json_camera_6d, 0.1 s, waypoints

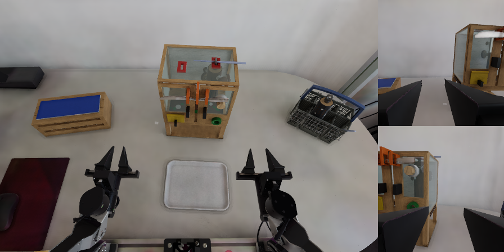R 229 85 665, 0 -85 53, 100 -1 -1, 52. L -237 80 678, 4 -87 50, 100 3 -3, 37. Camera 848, 1 -52 -85
{"right": {"position": [0.229, 0.085, 0.665], "rotation": [-0.017, -0.527, -0.850, 1.000, -0.009, -0.014], "gripper": 0.052}, "left": {"position": [-0.237, 0.080, 0.678], "rotation": [-0.008, -0.497, -0.868, 0.999, 0.031, -0.027], "gripper": 0.037}}

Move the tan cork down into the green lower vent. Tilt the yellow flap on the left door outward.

{"right": {"position": [0.211, 0.072, 0.670], "rotation": [-0.029, -0.542, -0.840, 0.999, -0.054, 0.000], "gripper": 0.052}, "left": {"position": [-0.210, 0.075, 0.700], "rotation": [0.002, -0.526, -0.850, 0.998, 0.055, -0.031], "gripper": 0.036}}
